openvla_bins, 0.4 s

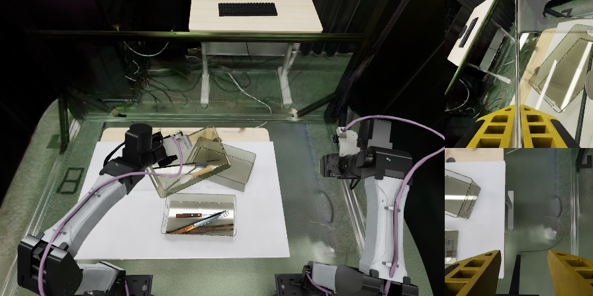R 328 56 752, -4 10 99, 100 0 4, 46. L -147 -22 837, 48 -34 81, 41 90 13, 3. Camera 959, 3 -57 -82

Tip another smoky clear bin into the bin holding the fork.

128 128 128 128 128 128 124 159 140 116 155 141 177 0
